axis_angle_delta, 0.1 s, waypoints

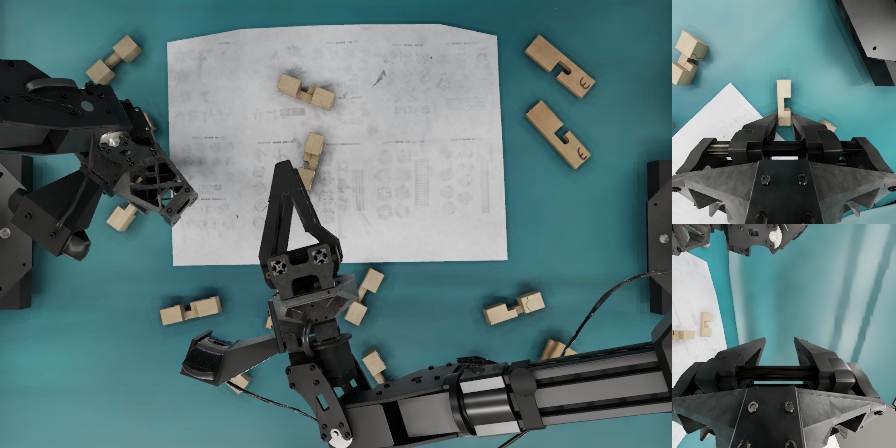R 44 47 231, 96 27 -1, 1 2 100, 48. L 56 244 14, -22 15 -96, 59 80 0, 18. Camera -4 6 698, 2 0 -100, 1 -100 0

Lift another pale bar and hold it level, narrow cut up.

right position: 0.0 0.0 0.0; rotation: 0.17 -0.96 0.24 0.7; gripper: 4.9
left position: 2.0 -4.0 9.0; rotation: -0.03 -0.11 0.99 21.2; gripper: 0.0
